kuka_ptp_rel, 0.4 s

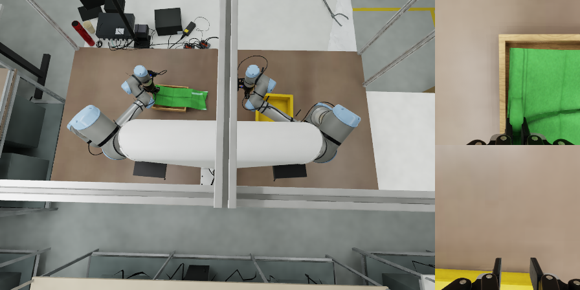R joints 46 -52 101 -103 119 -33, 500 -190 194, 0 0 -100, 100 -1 0, 33. L joints -61 -105 -88 -106 -127 -37, 551 511 93, 0 0 -100, -8 -100 0, 12. Camera -196 13 1655, 21 0 -98, 1 -100 0

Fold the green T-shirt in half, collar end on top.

R: GRIP(33.6)
L: PTP_REL {A1 1.68, A2 -0.81, A3 3.18, A4 -3.44, A5 0.84, A6 -1.79}
L: GRIP(0.0)
